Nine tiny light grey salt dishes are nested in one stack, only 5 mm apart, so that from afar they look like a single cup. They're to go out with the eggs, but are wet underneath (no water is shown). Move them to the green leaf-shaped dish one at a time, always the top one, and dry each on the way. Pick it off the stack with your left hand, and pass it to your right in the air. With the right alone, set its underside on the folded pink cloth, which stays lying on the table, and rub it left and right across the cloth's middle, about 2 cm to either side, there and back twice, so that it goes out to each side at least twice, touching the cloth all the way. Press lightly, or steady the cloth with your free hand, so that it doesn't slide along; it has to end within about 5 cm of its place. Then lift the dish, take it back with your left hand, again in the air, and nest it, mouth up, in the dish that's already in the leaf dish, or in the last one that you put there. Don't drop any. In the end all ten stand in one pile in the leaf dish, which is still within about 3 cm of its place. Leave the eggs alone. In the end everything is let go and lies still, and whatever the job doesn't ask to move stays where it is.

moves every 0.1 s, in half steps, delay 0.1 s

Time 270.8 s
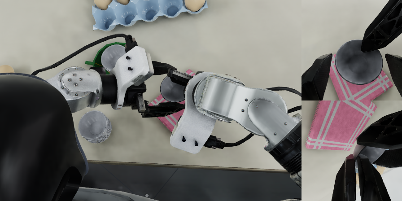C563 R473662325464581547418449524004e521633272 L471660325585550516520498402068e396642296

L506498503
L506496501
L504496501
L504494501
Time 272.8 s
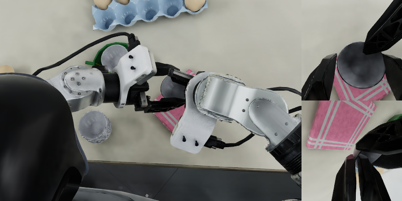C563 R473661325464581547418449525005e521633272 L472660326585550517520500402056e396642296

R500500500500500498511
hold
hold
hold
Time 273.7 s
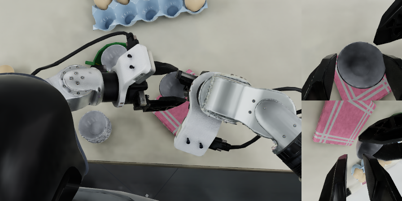C563 R476657322465581547417450525019e523630271 L470660328584550519522500402056e395642296

R503488494 L414494577498464498490
R500496498 L398498591500458498490
L396500593500456498490
L403514586500458498490
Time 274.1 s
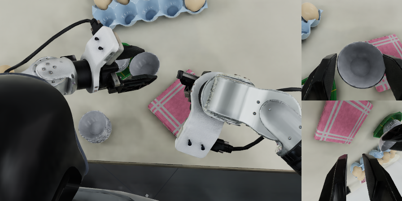C563 R476655321465581547417450525019e524629270 L455660341578551536542500409056e390640294

L412524579500462498490
L437530555502472500490
L459528536502480502490
L480518517502490502490
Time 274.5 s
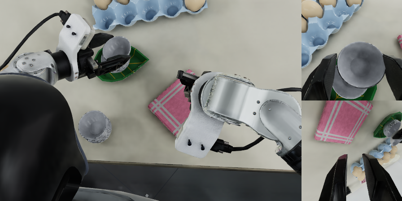C563 R476655321464581547417449525019e524629270 L443663352570550550559498419056e388640292

L491508507
L494504503
L496502501
L496502501
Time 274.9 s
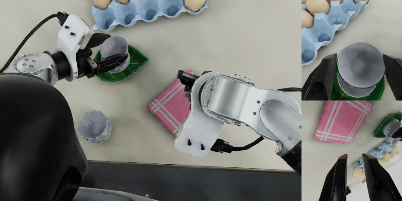C563 R476655321464581547417449525019e524629270 L441665354569550553562499421056e388641291

L496502501
hold
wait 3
L497506496
L493510495
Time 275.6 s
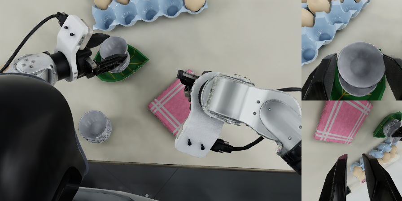C563 R476655321464581547417449525019e524629270 L440665354568551553562499421056e388641291

L493518495
L494526497
L495526497
L501520496
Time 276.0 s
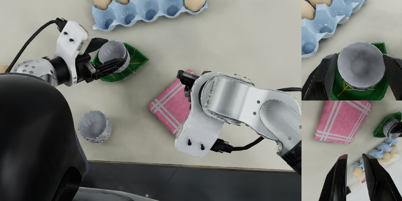C563 R476655321464581547417449525019e524629270 L439668354567550554563500422056e387642289

L504510497
L504506497
L504504497498502500514
L504504497498502500513
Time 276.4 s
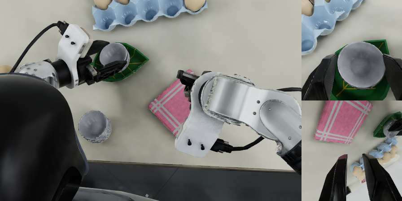C563 R476655321464581547417449525019e524629270 L439670353568550554563500422057e388642288

L504504497498502500508
L504502497
hold
hold
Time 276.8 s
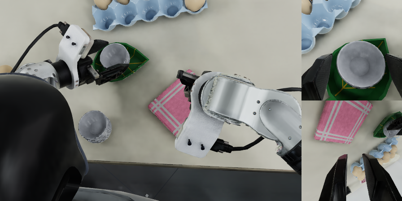C563 R476655321464581547417449525019e524629270 L439671353568551553562499422067e388642289

L502486500
L500474500
L496462482
L491456465500504500500
L482468428500508498500
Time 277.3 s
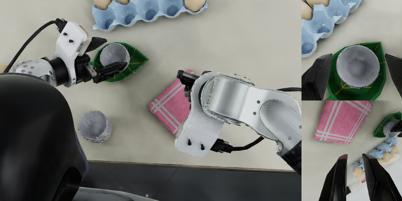C563 R476655321464581547417449525019e524629270 L439667351568551553561500421067e386641287

L476484402500510498500
L477490390501510496500
L479486392505510495500
L480488404505510495500
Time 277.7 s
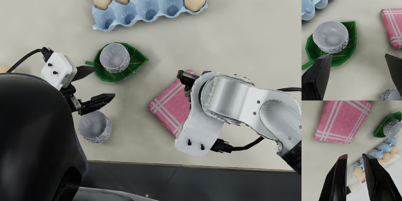C563 R476655321464581547417449525019e524629270 L434666334570553548557498418067e378639275

L482488412506510497500
L487490439508508499500
L490492461506506499500
L498494482
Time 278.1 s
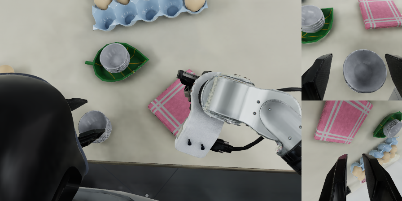C563 R476655321464581547417449525019e524629270 L430666319573551545553498415067e373635260

L499500490
L499502494
L497504494
L497504494
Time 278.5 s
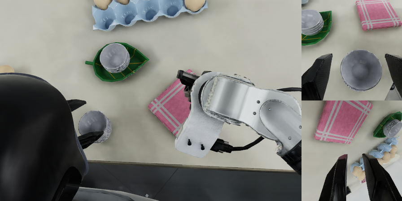C563 R476655321464581547417449525019e524629270 L430665318574549545552500415067e373634259

L497504494
L497504494
L499502496
hold
